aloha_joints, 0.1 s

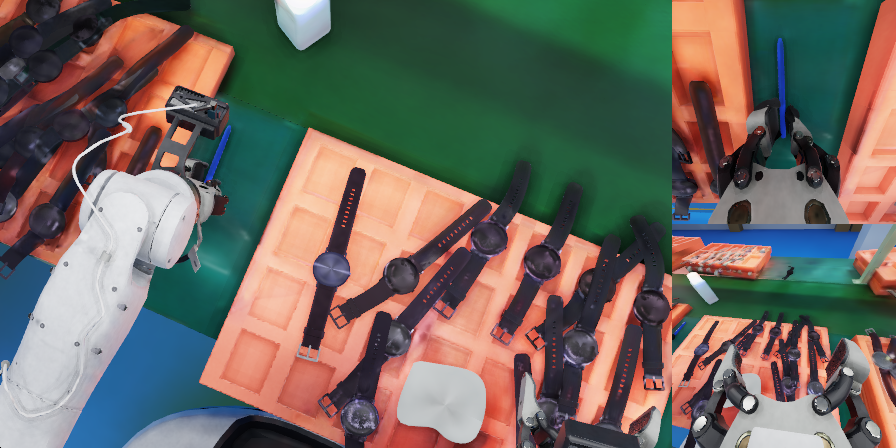R joints -128 -66 93 -136 -72 6 13, 356 -238 209, 96 16 -25, 16 -99 -1, 120. L joints 82 -88 -87 -96 86 5 -72, 418 250 11, 38 2 -92, 6 -100 1, 6. Camera 237 -11 1181, 17 8 -98, 40 -91 0
[1.430, -1.539, -1.518, -1.668, 1.504, 0.095, -1.260, 0.05, -2.235, -1.160, 1.618, -2.373, -1.261, 0.101, 0.226, 1.00]

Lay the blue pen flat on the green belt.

[1.422, -1.536, -1.518, -1.745, 1.507, 0.099, -1.344, 0.00, -2.235, -1.160, 1.618, -2.373, -1.261, 0.101, 0.226, 1.00]
